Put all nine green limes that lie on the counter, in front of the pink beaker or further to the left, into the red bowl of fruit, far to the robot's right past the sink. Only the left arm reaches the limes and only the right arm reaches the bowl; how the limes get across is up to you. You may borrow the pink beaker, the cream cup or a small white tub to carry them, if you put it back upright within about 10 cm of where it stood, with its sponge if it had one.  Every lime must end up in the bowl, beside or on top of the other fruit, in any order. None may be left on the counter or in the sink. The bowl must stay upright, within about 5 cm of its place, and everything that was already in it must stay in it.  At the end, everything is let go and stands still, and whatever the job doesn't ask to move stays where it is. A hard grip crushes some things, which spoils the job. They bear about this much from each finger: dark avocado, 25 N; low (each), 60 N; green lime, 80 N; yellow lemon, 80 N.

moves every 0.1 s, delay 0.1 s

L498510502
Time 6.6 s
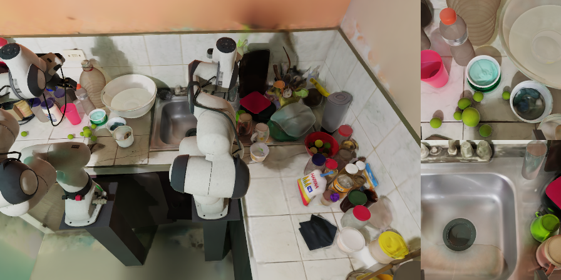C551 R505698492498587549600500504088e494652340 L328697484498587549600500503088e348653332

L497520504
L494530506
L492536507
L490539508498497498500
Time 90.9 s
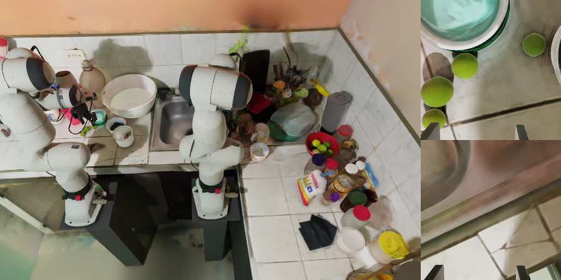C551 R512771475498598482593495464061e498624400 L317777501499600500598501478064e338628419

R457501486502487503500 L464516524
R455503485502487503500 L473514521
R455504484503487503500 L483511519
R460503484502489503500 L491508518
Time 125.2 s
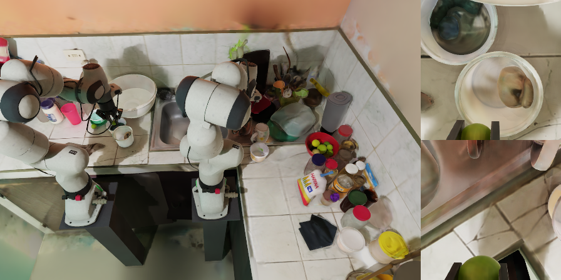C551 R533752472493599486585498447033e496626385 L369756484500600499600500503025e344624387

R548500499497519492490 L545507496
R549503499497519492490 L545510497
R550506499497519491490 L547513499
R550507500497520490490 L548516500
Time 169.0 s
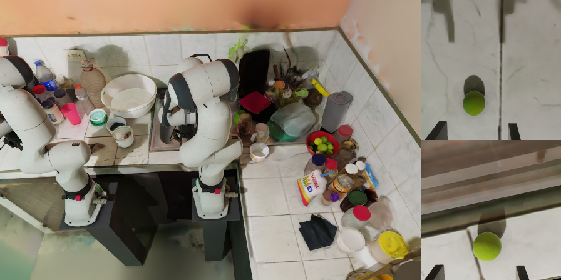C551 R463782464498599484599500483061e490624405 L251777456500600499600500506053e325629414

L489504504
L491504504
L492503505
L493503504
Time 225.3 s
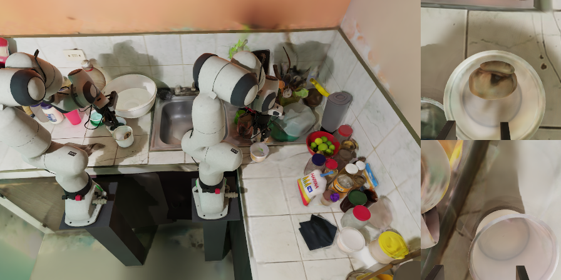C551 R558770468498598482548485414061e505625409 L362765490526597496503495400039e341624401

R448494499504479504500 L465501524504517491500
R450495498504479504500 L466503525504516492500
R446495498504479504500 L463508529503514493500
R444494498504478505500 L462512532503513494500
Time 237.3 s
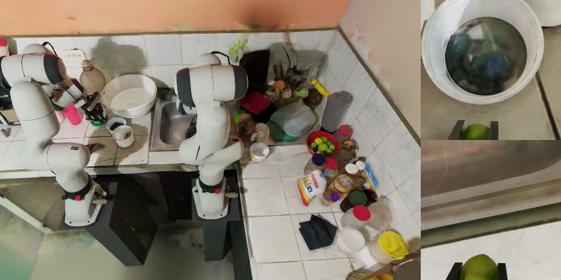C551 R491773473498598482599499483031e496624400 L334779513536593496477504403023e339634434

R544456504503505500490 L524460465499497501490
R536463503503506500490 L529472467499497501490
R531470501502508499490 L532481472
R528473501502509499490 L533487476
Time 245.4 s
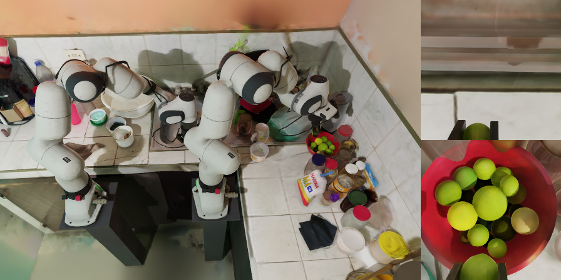C551 R632756463526597497487500401031e523631421 L467782465499600499600501505023e379644434

hold
hold
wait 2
R507506498499494503490 L501508500
R515513495499488506490 L501516500
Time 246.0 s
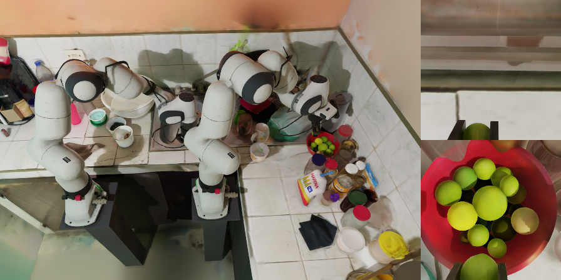C551 R632756463526597497489500401031e524631421 L466782465499600499600501505023e379644434

R521520493499483509490 L502524501
R528527493498481511490 L503530502
R528535497497481511490 L504533502
R527540502497480512490 L505534501
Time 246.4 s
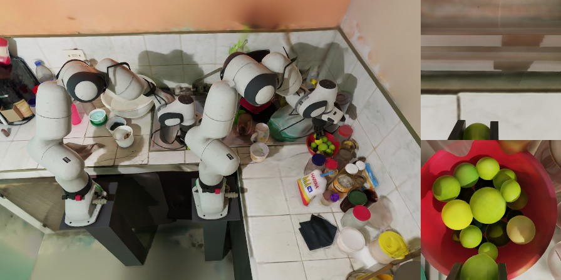C551 R636759459518598501508500400031e528634422 L465787465499600500600501504023e380645435

R520544506497480512490 L506529502
R515546508498480512490 L507523503
R511542509499486509490 L507516504
R509537509499493507490 L508511505
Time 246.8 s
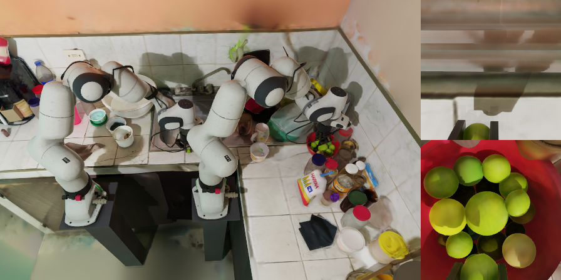C551 R639770458509600501528499404031e537639426 L465792464499600499600501504023e382647437

R506528509500497505490 L508508505
R505521509500499504490 L508508505
R505515509 L508508505
R505512508 L508508505
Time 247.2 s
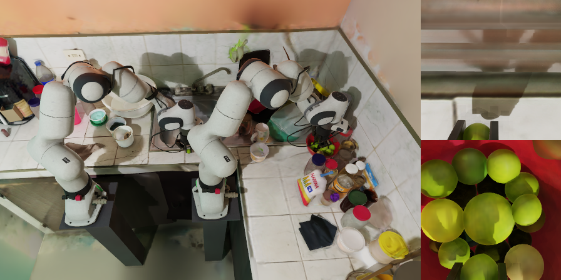C551 R640776458507600500530498405031e541643427 L465792464499600499600501504023e383648437

R505510508501500502514 L507508505500499499534
R504510507501500502513 L506507503500500499534
R504510507501500502513 L503505502500500500534
R505510507501500502508 L501502501500500500526
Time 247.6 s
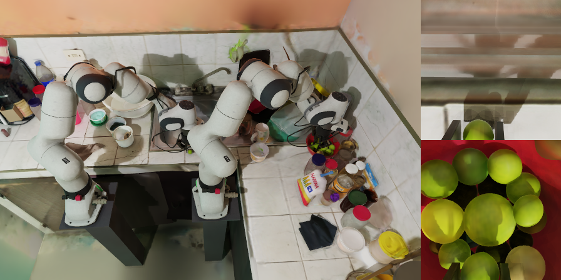C551 R640776459507600500530498405044e542643428 L467795465500600499600500505042e384649438

R505510507 L500499500500500500514
R505509506 L499498500
R504507504 L499497499
R502504502 L498497499
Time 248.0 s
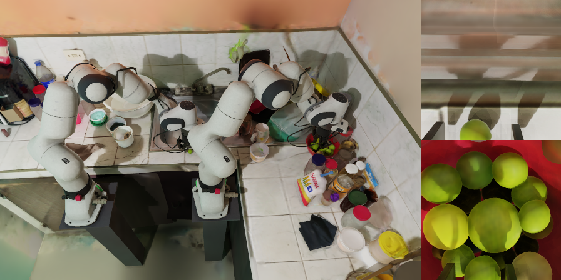C551 R641778460506600501530500405044e543645428 L467795465500600499600500505057e384650439

L498498499
R499498500 L498498499
R498497499 L498498499
R497498499 L498498499
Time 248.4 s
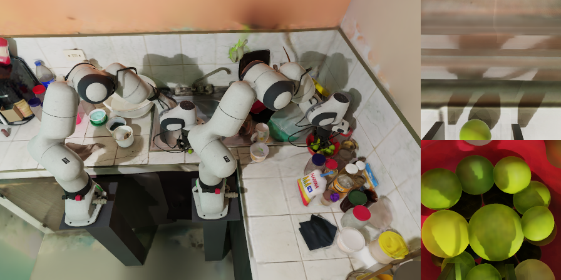C551 R642779461505600501530500405044e544646429 L467795465500600499600500505057e384650439

R497498499 L498498499
R497486499 L498486499
R497474499 L497475500
R490469499 L486466501
R483467498499500500500 L474460502
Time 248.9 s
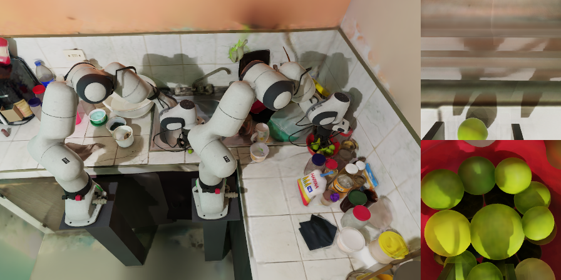C551 R642776461504600502531500405044e543645428 L468791466501600501600499504057e382648437

R477471497 L465461501
R470479495496500500500 L457464501497500502500
R466486494495501500500 L453466500497501502500
R464490492494501500500 L452468499497501502500
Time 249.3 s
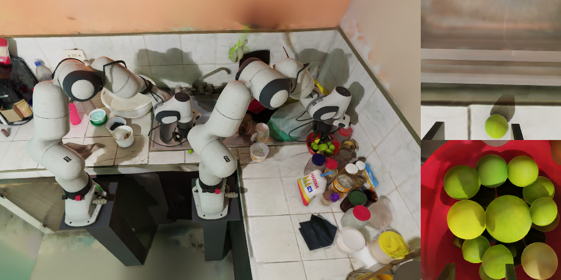C551 R637769463503600503532502405044e539641427 L460780469499600502600500506057e375641432

R471492490495502499500 L464477496497501502500
R472493489495501499500 L464477496497501502531
R471493488494500498500 L463476496496502503531
R469493489494499498500 L459473498496502503531
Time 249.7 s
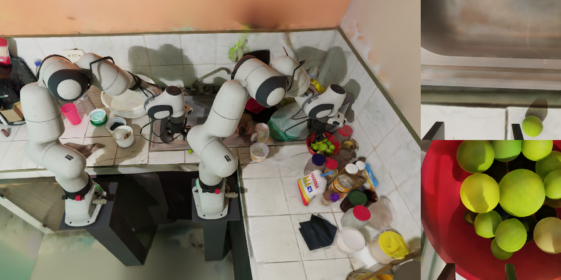C551 R631769464501600501533501405044e535638426 L449773471497600502600503506069e369634426

R473493490495500498500 L465477499496502502519
R472492491495500498500 L464474499497501502507
R472493491495499497500 L463473498497501503500
R470493491495498497500 L460470498497502503500
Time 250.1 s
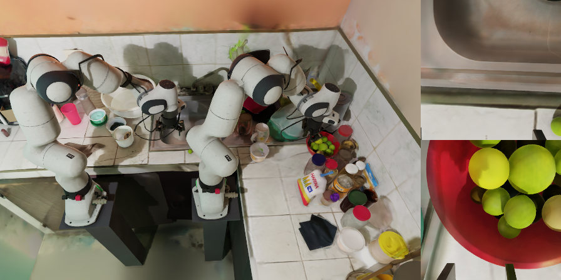C551 R624769464500600499535499406044e532636425 L439766473493600502600507507088e364630418

R474494491495499497500 L468475497497502502500
R474494491496499496500 L467473498497502502500
R473494492496498495500 L466472498497502502500
R471494492496497495500 L463469499496502502500
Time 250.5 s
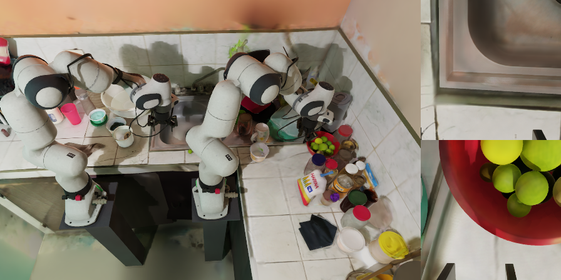C551 R618769464499600496538497408044e529634424 L430759474489599502599511506088e360627410

R475494493497498495500 L469474498497501501500
R471494494497497495500 L468473499497501500500
R468494494497497494500 L467472498497502500500
R467495495497496494500 L468472498496502499500
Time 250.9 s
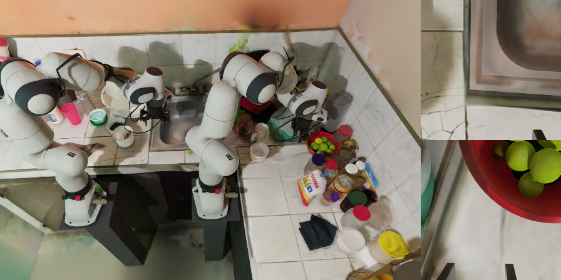C551 R611769465500600494542494409044e525632422 L420751476485599502599515507088e356625402

R460495497497495493500 L464475499496502498500
R454495498497493493500 L462480500497502497500
R450494499498491493510 L459488500497502495500
R446494500499490492510 L457495500497502493500
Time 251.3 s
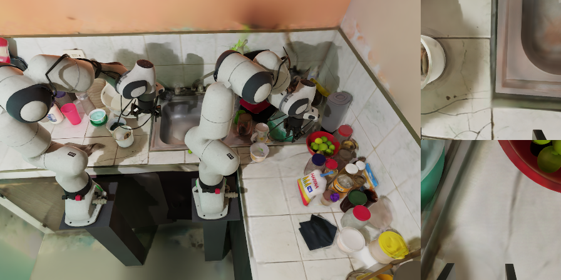C551 R600769466503600491549490413044e519630420 L409744479484599502599515506088e353625394

R446494501499490492510 L457501500497502491500
R445494501500490492500 L458505501498502490500
R445494502501489492500 L460509502499502489500
R446494502502488492500 L461511502499502489500
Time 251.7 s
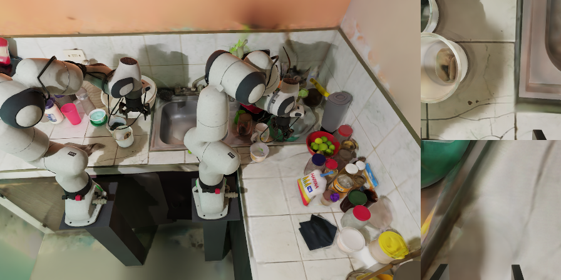C551 R586769468509599489558486420054e512627415 L396745480490599500599510506088e349624388

R446494502503488492500 L462512503499502490500
R446494502503488492500 L462513503500502491500
R446494503502488493500 L463513504500502492500
R446494503502488494500 L464513504500502493500
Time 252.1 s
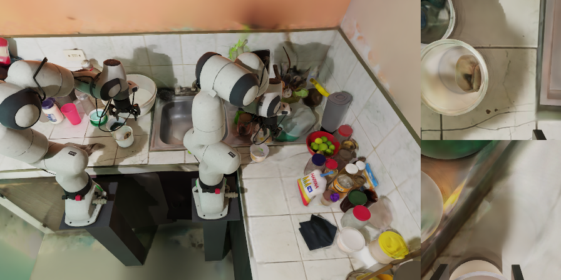C551 R572770469514599491567484428054e505625409 L383750482495600500600505506088e347625386

R446494503502488495500 L472509503500501494500
R447494503502488495500 L480506502500501495500
R447494502501487496500 L491502501500502496500
R448495501501487497500 L498499500500502496500
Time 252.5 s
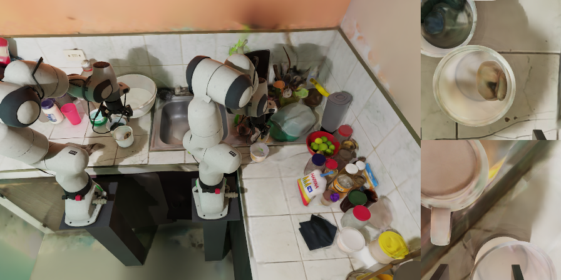C551 R558770472516598491576482438054e500624405 L375753483497600499600503507088e346625386

R448495500500488498500 L501498500500502497500
R448495498500488499500 L501498500500502497500
R447495497499489501500 L501498500500502497500
R446495497499489502500 L501498500500502497500
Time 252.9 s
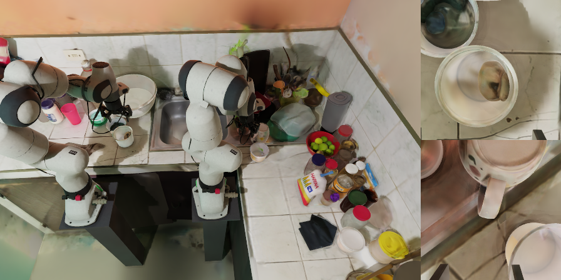C551 R544770474516598491584482449054e496624401 L374753483497600499600503507088e346625386

R445495497499489504500 L501498500500502497500
R446495496499488505500 L501499500500502497500
R447495495499488505500
R448496494499489506500
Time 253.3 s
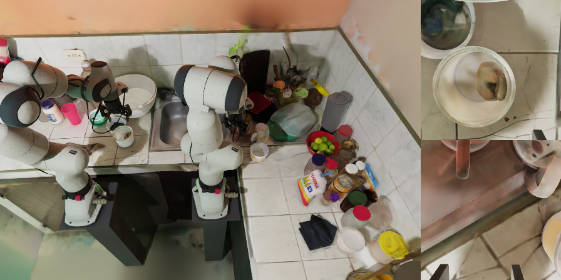C551 R529770475512599489590485459054e495624398 L375752484500600499600500505088e346625385

R448497493499489506500
R448498492499489506500
R449500491499490506500
R449501490499490506500
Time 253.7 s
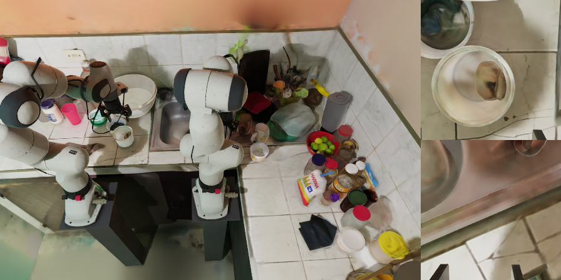C551 R514771475506599487595490469054e494624397 L375752483500600499600500504088e346625385

R450503489499491506500
R451504488499491506500
R452507487500492505500
R453509486500493505500
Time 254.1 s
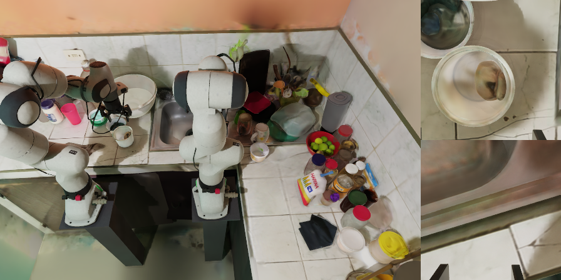C551 R499772474501599485597496478054e495624397 L375752484500600499600500505088e346625385

R454512485500494504500
R455514486500495503500
R456516486501497502500
R458518487
